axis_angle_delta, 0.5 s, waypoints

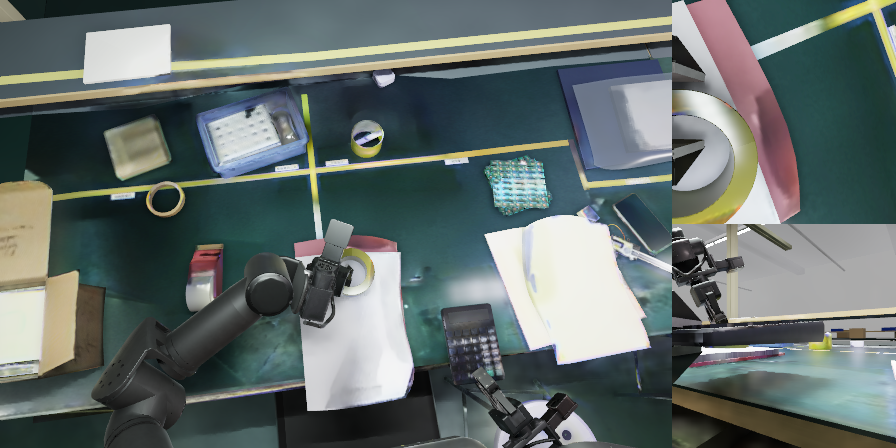R 116 -260 48, 88 47 0, 0 0 -100, 12. L 390 25 67, 37 -20 -91, -45 -89 1, 44. Camera 217 43 960, 29 -4 -95, -12 -99 0

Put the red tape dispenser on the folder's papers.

right position: 0.0 0.1 0.1; rotation: 0.52 -0.76 0.40 0.3; gripper: 0.0
left position: 0.4 7.4 4.8; rotation: 0.02 -0.10 0.99 5.9; gripper: 9.6
